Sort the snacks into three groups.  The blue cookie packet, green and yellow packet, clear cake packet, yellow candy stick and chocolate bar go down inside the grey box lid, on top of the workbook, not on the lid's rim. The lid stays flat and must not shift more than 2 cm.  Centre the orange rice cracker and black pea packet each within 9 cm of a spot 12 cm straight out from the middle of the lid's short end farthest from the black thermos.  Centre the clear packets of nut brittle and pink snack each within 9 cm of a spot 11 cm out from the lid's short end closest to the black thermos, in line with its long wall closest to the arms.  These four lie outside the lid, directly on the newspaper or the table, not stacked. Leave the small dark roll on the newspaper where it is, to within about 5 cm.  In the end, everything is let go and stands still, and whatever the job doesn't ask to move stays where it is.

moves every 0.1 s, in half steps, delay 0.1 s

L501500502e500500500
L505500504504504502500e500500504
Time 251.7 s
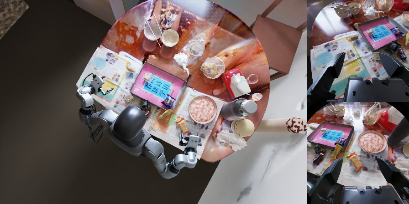C582 R552791248512559580598504482082e520785195 L439792321565560546559496420082e405790269

L510500508507510508500e501500509
L514498512512516512500e501500513
L517496518516520516500e500498516
L523496519521524520500e501498521
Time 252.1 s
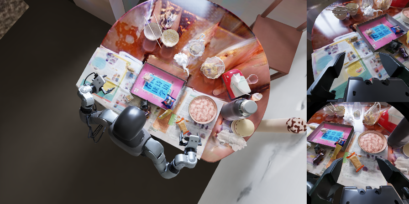C582 R552791248512559580598504482082e520785195 L441792323566561544553503415082e405790271

L531496521525530522500e502498522
L537496522529534525500e502498527
L542494524533538527500e503496528
L547494521538542529500e504494530
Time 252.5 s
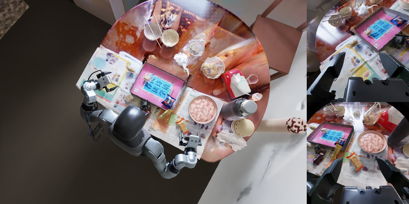C582 R552791248512559580598504482082e520785195 L448792326567563540533523408082e406790275

L552494518542546531500e505494532
L559496513543550533500e504492535
L562496510546554533500e506488538
L565498503547556535500e506488538
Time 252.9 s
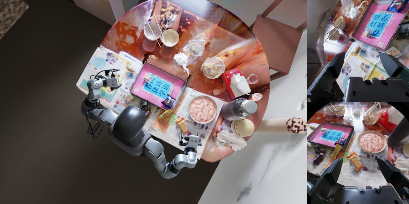C582 R552791248512559580598504482082e520785195 L458791327567565536499549413082e407789281

L567502495548560534500e508486537
L567506488549564536500e508484537
L565512480549566536500e507482535
L561516473549568536500e509480534
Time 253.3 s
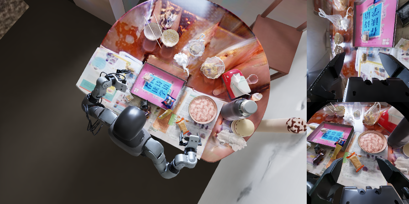C582 R552791248512559580598504482082e520785195 L469792325565569530458567439082e408786288

L556524464547570535500e508480533
L548530460545570536500e510480532
L537536457543572537500e509478530
L526542454541572538500e507476528
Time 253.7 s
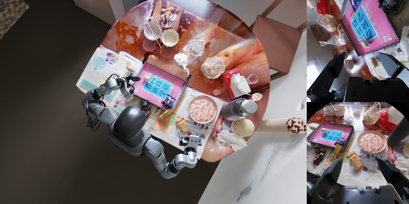C582 R552791248512559580598504482082e520785195 L478798318561576523426565483082e410783293

L513548452539572537500e507476524
L502552452533570536500e506476522
L492554456529568536500e507476519
L481554460525566538500e507476519
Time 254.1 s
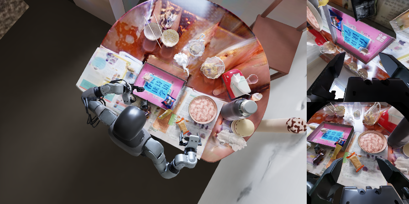C582 R552791248512559580598504482082e520785195 L478807310551584515416546529082e411778298

L471554464523562538500e506478518
L460552468520558537500e503478512
L456546473516554535500e502480511
L453540479512548532500e503480510
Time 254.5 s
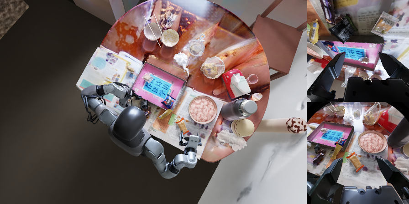C582 R552791248512559580598504482082e520785195 L471816304536593509425523563082e412775300

L453534484511542531500e502482508
L453528488509538527500e501484506
L458522492507532524500e501486506
L465518495505526520500e500488504
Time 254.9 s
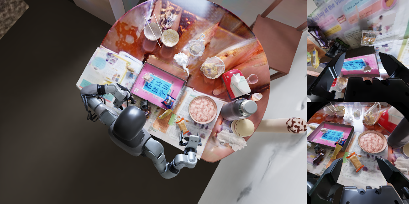C582 R552791248512559580598504482082e520785195 L463821302522597507440508580082e412772302

L473512498504518514500e500490504
L483506499503512510500e499492503
L492502502503506505500e500496500
L498498504
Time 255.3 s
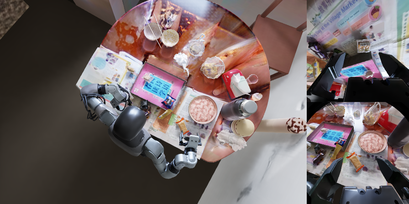C582 R552791248512559580598504482082e520785195 L459823301516598506446503584082e412771302

L498498504
L500498504
L500496504
L500496504
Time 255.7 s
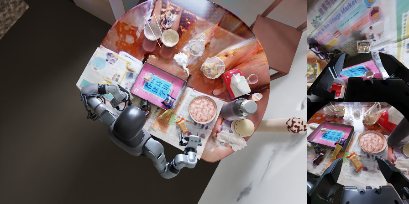C582 R552791248512559580598504482082e520785195 L459823301516599507447503585082e412771302

hold
hold
hold
L501506502499496498495
L499512503499492498495
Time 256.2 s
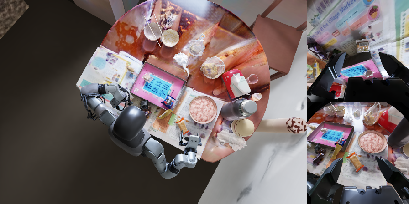C582 R552791248512559580598504482082e520785195 L459823302516599507446502584080e412771302

L499518505500488500492
L501522506501488497492
L500526504500492500492
L502526503500496500492
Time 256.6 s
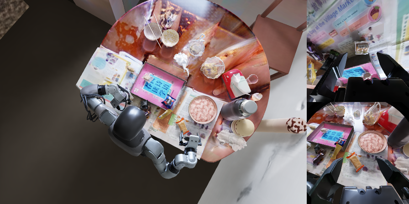C582 R552791248512559580598504482082e520785195 L458826302515598509442502581069e412773301

L504526502500498500492
L503526501499500498492
L501526497497500499492
L502524499498500501492
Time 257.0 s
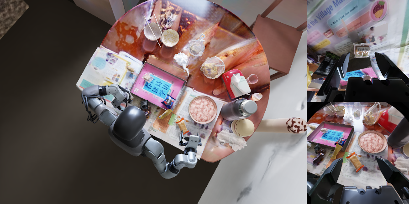C582 R552791248512559580598504482082e520785195 L459830303516598509441502581058e412776300

L501518497498500501493
L501514497
L501510497498500501492
L500506496497500499492
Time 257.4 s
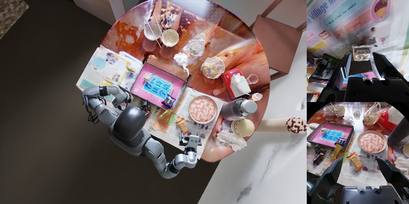C582 R552791248512559580598504482082e520785195 L459833303515598509441502581049e413778300

L500504496497500499492
L501502497499500498492
L502500499500500500492
L501500497500500500492
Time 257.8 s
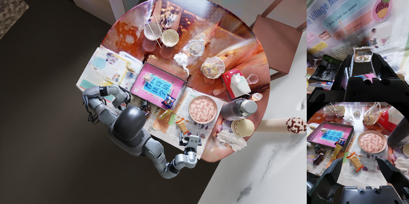C582 R552791248512559580598504482082e520785195 L459833303515598509441502581037e413778300

L501502497498500501492
L501502497500500500492
L501502497500500500495
L501500497500500500495
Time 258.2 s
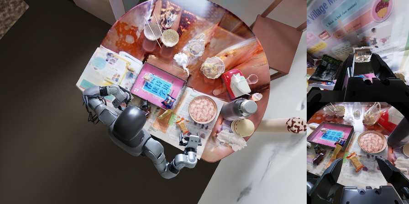C582 R552791248512559580598504482082e520785195 L459833303515598509441502581035e413778300

L501492497497500499506
L501482497
L501464497
L502448499
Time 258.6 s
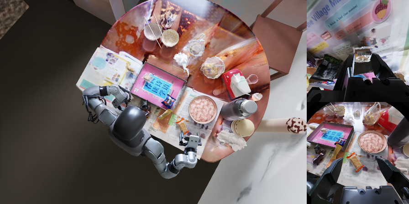C582 R552791248512559580598504482082e520785195 L459831303515599508441502581035e412776300

L502440499
L502440496
L502440496
L502440496
